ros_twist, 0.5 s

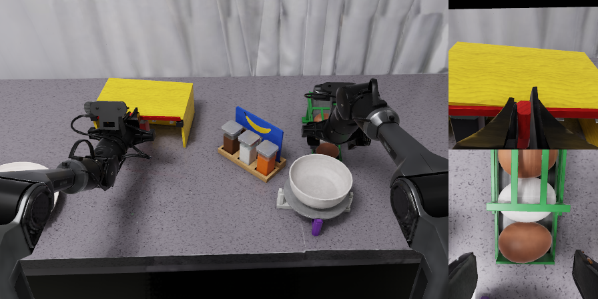R 450 -244 79, 44 -2 -90, -3 -100 0, 78. L 502 209 107, 97 -13 -19, -12 -99 7, 15. Camera -251 0 726, 72 0 -69, 0 -100 0

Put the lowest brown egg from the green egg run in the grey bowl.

right_twist: {linear: {x: 0.000, y: 0.000, z: 0.000}, angular: {x: 0.00, y: 0.00, z: 0.00}}
right_gripper: {position: 0.078}
left_twist: {linear: {x: 0.001, y: 0.001, z: -0.008}, angular: {x: 0.07, y: -0.01, z: 0.01}}
left_gripper: {position: 0.000}
